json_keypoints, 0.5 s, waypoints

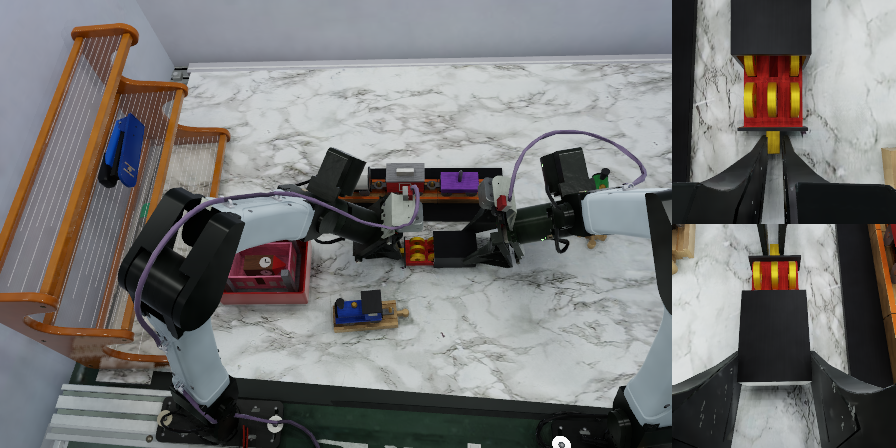R 305 -90 33, -3 93 -36, 100 4 2, 52. L 301 30 20, 3 -78 -62, -100 -4 0, 10. Camera -128 5 865, 49 14 -86, 8 -99 -12
{"right": {"points": [308.4, -202.1, 76.1, 269.2, -91.6, 31.8, 341.5, -88.9, 33.6]}, "left": {"points": [296.9, 123.3, 94.9, 285.6, 28.9, 20.1, 315.6, 30.1, 20.1]}}

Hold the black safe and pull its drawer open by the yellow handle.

{"right": {"points": [309.2, -205.1, 74.3, 290.6, -94.1, 30.1, 321.7, -92.9, 30.7]}, "left": {"points": [292.5, 146.2, 98.1, 284.4, 52.3, 23.2, 304.4, 52.9, 22.9]}}
